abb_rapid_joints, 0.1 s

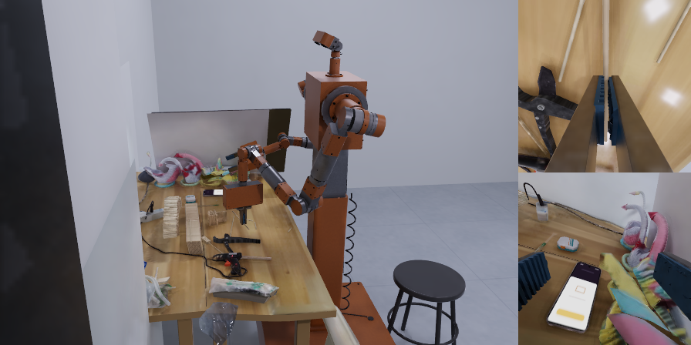R joints 70 -69 -83 -119 13 29 -9, 395 -401 154, 94 -1 -33, 10 -95 31, 88. L joints -103 -111 143 -94 2 118 17, 363 50 59, 0 1 -100, -95 -30 -1, 3. Camera 475 1776 901, -10 -93 -34, -99 10 0
T_ROB_R: MoveAbsJ [69.7,-69.3,-83.0,-118.8,12.7,29.0,-9.2], vmax, fine, tool0;
T_ROB_R: g_MoveTo 88.0;
T_ROB_L: MoveAbsJ [-103.3,-110.6,143.4,-93.8,1.7,118.1,17.3], vmax, fine, tool0;
T_ROB_L: g_MoveTo 2.9;

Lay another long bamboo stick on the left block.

T_ROB_L: MoveAbsJ [-109.6,-108.4,139.4,-92.7,-2.1,118.1,23.3], vmax, fine, tool0;
T_ROB_L: g_MoveTo 0.6;
